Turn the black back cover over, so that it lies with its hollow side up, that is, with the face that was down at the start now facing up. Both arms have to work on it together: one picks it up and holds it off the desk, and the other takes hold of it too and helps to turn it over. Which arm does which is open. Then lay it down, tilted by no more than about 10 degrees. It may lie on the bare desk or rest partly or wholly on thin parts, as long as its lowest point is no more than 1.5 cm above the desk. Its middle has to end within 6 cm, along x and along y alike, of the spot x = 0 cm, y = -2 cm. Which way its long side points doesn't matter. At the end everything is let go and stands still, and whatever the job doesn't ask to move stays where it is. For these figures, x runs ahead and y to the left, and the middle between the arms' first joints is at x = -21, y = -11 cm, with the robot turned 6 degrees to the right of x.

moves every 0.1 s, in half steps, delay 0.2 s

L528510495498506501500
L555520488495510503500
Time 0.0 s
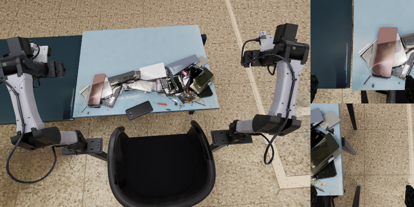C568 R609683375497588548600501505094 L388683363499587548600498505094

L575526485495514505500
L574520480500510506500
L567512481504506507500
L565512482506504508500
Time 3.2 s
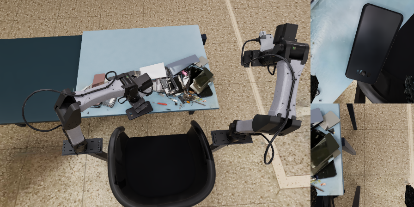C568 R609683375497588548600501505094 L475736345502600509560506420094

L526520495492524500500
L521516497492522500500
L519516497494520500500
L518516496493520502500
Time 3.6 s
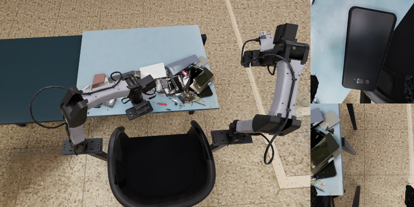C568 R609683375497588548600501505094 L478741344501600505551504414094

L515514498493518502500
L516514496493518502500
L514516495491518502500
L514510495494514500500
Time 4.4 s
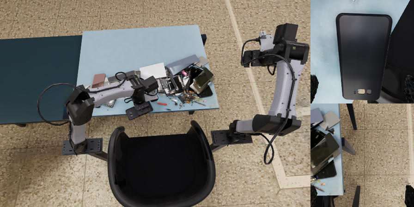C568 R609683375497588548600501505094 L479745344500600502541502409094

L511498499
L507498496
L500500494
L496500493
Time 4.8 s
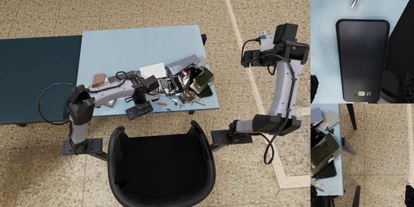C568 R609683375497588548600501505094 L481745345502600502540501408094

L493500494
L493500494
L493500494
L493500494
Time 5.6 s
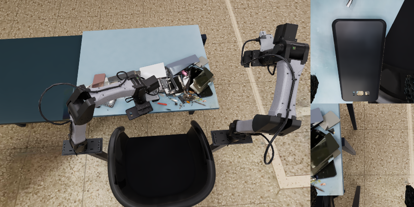C568 R609683375497588548600501505094 L481745344501600500539500408094

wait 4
L488520499
L475536493500496500500
L475538493
L488540499
L508532510507498489500
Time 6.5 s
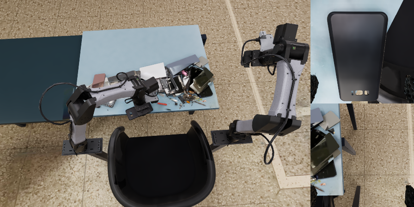C568 R609683375497588548600501505094 L477749341496600497539499408094

L509528513507498489500
L506530510506498491495
L505530512506498493495
L504528509506498493500
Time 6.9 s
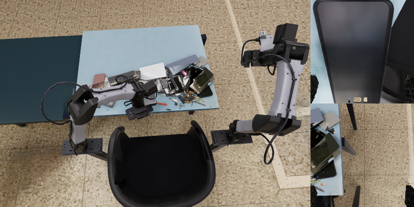C568 R609683375497588548600501505094 L477753342498600498539499408093

L504530509503498495500
L502532509
L500530508503498497495
L498530506503498497495
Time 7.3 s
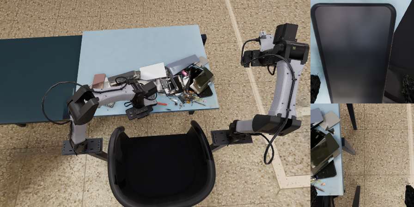C568 R609683375497588548600501505094 L478755342499600499539499408090

L498526506503498497495
L497526505
L495528503501498498495
L496530501
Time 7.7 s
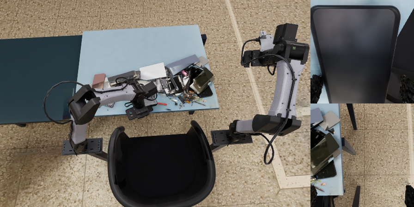C568 R609683375497588548600501505094 L478756342499600499539500408083

L498530501501498498494
L496530499
L497530497501498498493
L497530497499498498495
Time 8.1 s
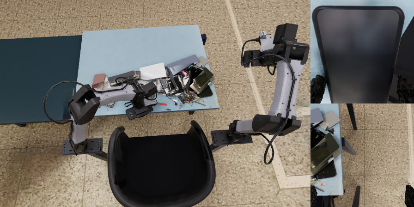C568 R609683375497588548600501505094 L478756343499600500539501408076

L497530495499498498489
L497530495497498497492
L498530491497498497495
L498530493497498497495
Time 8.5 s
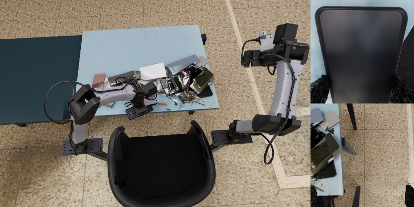C568 R609683375497588548600501505094 L478756344499600502539502408069

L498530491497498497495
L498530493497498497506
L498530493
L498530493
L498530491
L498530491
L498530493
L498530493
L498530493
L498530491
R472512497505494505500 L499512496
R444524491508486508500 L499494498498500499500
R421532485513482514500 L499476502500500500500
R439508490515488512500 L503478503
R437502495519488515500 L503466503503502490500
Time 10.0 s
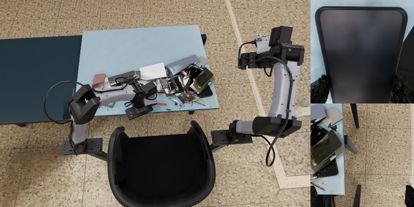C568 R604689373493588547599503511094 L478756344499600501539502408068

R430506500520486518500 L499458502505502483500
R411522493519480522500 L498446499506504477500
R405518491520480524500 L499436502509504467500
R406512495522482525500 L504434509513504460500
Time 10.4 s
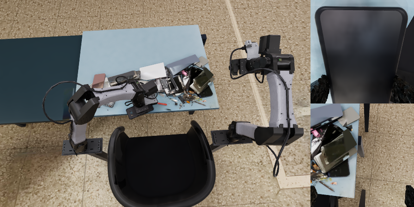C568 R594694371484585550598507520094 L478753343501600501538500408068

R405510497524482525500 L510440515514504456500
R435500503519488522500 L515456514514504464500
R435498503519488522500 L521458516514506464500
R426498505520484524500 L521456516515506460500
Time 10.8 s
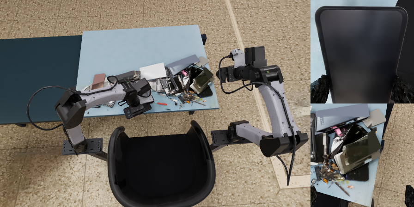C568 R580699368471580553594513532094 L476746342513599502537497407068

R410510496522480525500 L518448517516506455500
R405510493522478527500 L520438520517506451500
R405504497525478530500 L527434524518506447500
R411496501525480530500 L527438522518506449500
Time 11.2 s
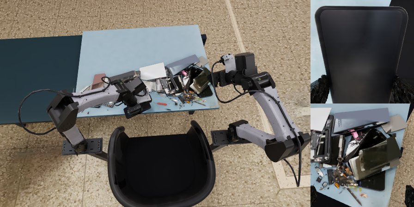C568 R569704367460574554589517542094 L475743342525597504535495406068

R408494502527478530500 L528440520520508449500
R404490501527476532500 L528436520520508447500
R411488501527478532500 L527436522520508447500
R409484500526476534500 L529430524521508446500
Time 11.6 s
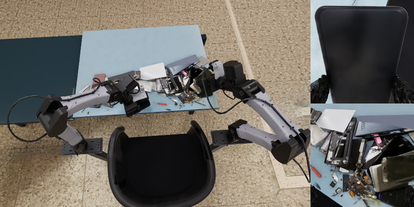C568 R556710365447566554581521554094 L476738343541591506532492406068

R403482499528472534500 L529428524523510444500
R413480499525474532500 L527432522522508448500
R409484498525472532500 L527428522523510444500
R406482495526470534500 L529422522526510441500
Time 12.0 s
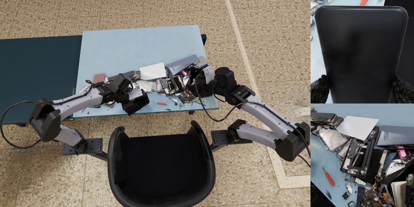C568 R544714363434556551571524566094 L477734345556582508529489405068

R419480495525474532500 L527426522525508447500
R415478494526470534500 L527420522528510443500
R408470494529468539500 L529412524529510439500
R423470492524472533500 L521422522527508447500
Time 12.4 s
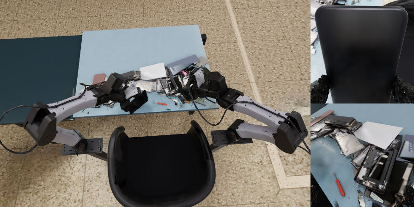C568 R533718363424545546561525576094 L478730346570571509525488404068

R421468487526468534500 L523414523528510443500
R415458485531464539500 L523408523529510439500
R405466483533458540500 L520404524530510434500
R407470477535456540500 L518398524531510430500
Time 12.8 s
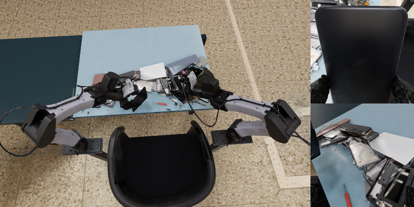C568 R521720363414533539548525584094 L479726349582556510520487403068

R411456476538454543500 L519392522532510428500
R416444475541454546500 L517394521531512430500
R435432480537464541500 L514414516526510443500
R443422482537466539500 L509422513524510449500
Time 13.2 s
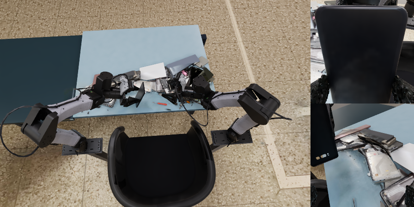C568 R509726361405521524529524593094 L481719352594532511515490402068

R449426480536468537500 L506426508524508450500
R451444483533468532500 L502428507523506454500
R462460481525474523500 L497436503521504462500
R468464479523476521500 L494436500522504465500
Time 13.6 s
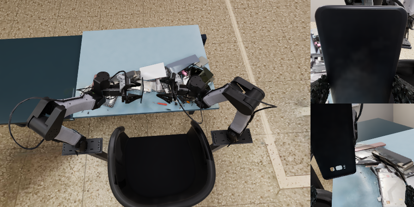C568 R501721361401505513514516598094 L483715355598515509511491401068

R472464480521478520500 L492440500521504466500
R473470484520480520500 L492450500519504468500
R475474485518480517500 L490452499517502469500
R475474485518480517500 L488450497519502470500
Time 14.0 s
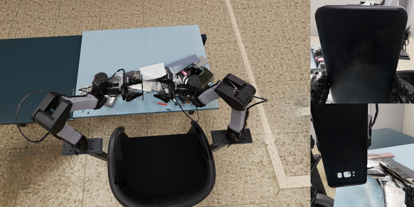C568 R498719360400498505505510599094 L484711356600503508508493401068

R475476485516480517500 L486448496518502472500
R481480487513484514500 L487454494517500476500
R489484487510488509500 L486458492515500481500
R493484486507492506500 L486462492514498485500
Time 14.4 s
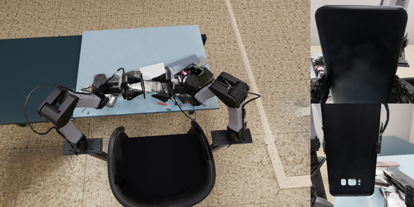C568 R494718359400492498498505600094 L485709358600495506506494400068

R494486490505494505500 L486468492514498487500
R494486490505494505500 L486470492511498489500
R494486490505494505500 L486472492511498489500
R494488492505496505500 L488476492511498490500
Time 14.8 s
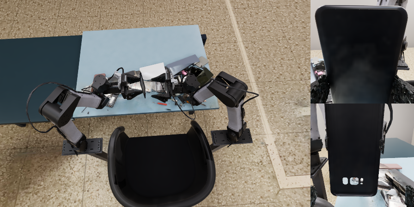C568 R494718359400491497496503600094 L485708357600492506506496400068

R495494495 L491476494510498492500
L495478497510500492500
R499504502 L497482497508500494500
R499504502 L497486497505500495500
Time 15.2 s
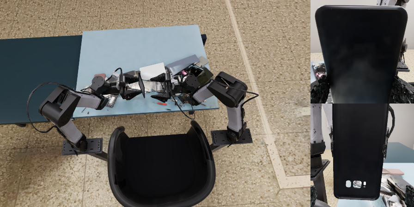C568 R494716358401488494494501600094 L483706357599490506506498400068

L498494499
hold
hold
hold
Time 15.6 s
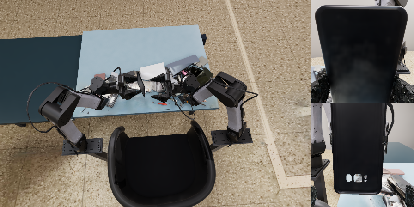C568 R493716358401488494494501600094 L483705357599487506506501400068

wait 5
R482498497
R468496496499500498500
R460496493
R467504499497504495500
R473514507496506493500
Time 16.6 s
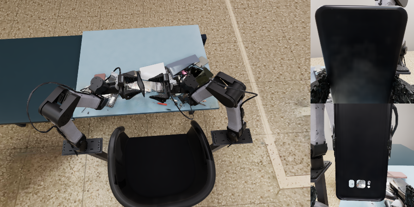C568 R490713355401487491491499600094 L483705357599487506506501400068

R478518513496508491500
R478516513496508493500
R478514511498506493500
R483516510500506494500
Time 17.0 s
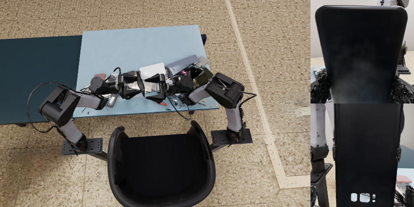C568 R486713355401487491491501600094 L483705357599487506506501400068

R485516510500506494500
R485514508500506494500
R485512508500506494500
R487512509500506494500
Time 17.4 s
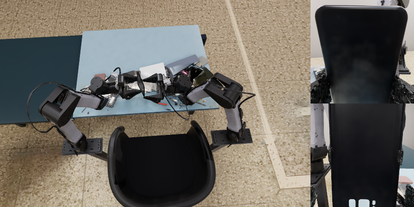C568 R484713355401487491491501600094 L483705357599487506506501400068

R491514510500506494500
R493516511500506494500
R495516509500506494500
R495514509502506494500
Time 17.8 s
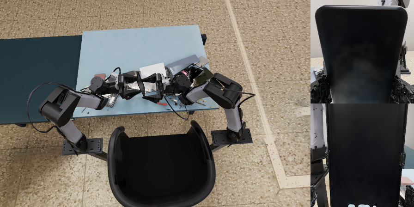C568 R483713355401488491491501600094 L483705357599487506506500400068

R496512507501506496469
R496512507501506496469
R496510507501506496483
R497510503501504496495
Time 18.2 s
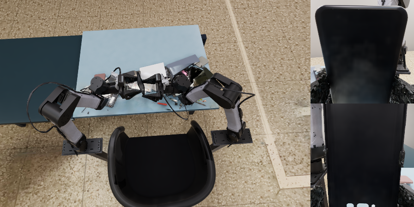C568 R483714356401488492492502600068 L483705356599487505505500400068

R497510503501504496495
R499508504501502496495
R499508504501502496505
R499508504
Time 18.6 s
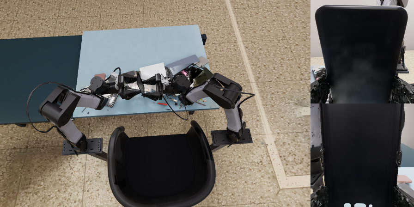C568 R482714356401489493493502600068 L483705356599488505505500400068

R499506504 L501498502
R499506502 L501496502
R499504502 L501496502
R501504502 L501496502
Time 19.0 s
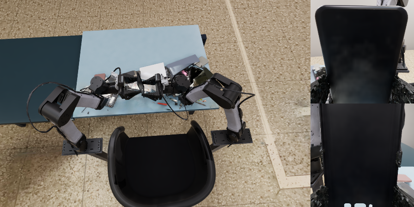C568 R482714356401489493493501600068 L483705356599488505505500400068

R501504502 L501496502
R501504502 L501496502
R501504502 L501496502
R499504502 L499498502500498500521
R501504502 L500500500500500500521
R497510495500500485500 L470504496501502502512
R493508488501496473500 L441506490
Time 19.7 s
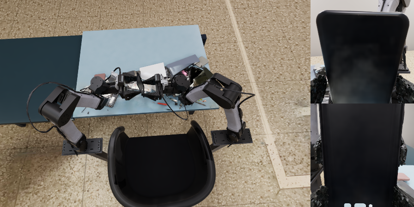C568 R482716357400492495495501600068 L483705357599488507507499400088

R493498486500496477500 L444506485503506503500
R492482485503496474500 L433500480505504514500
R492478485506496471500 L429492472504504522500
R494478484506494479500 L439498473504506522500
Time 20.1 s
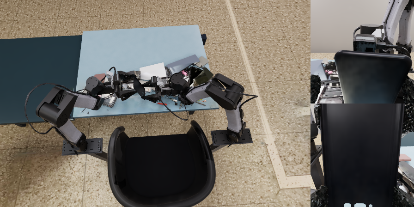C568 R481724356401510496496503600068 L476706359599489512512496401088

R494486484503494474500 L436514477499504529500
R495502482503494466500 L433538480486504536500
R496492484500496475500 L445538481485506531500
R495486486503496474500 L442518476490508530500
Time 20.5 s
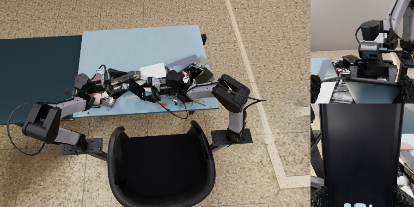C568 R480728355404529495496502600068 L464701360598499520520501402088

R497488489502498469500 L437510479487508532500
R496478493502498478500 L448508478489508524500
R496484491503498474500 L444498470490508522500
R499500489501498467500 L441498464486510523500
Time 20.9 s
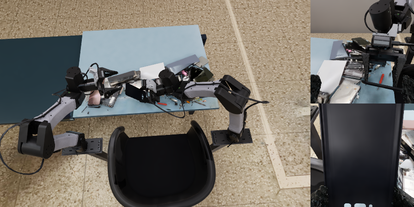C568 R478731354411546495495501600068 L453700363595514528528503404088

R496490491500498477500 L453492469489512518500
R496504491499498473500 L449478468491510516500
R501532490496500462500 L446478463487510517500
R500528494496500470500 L457480468489508511500
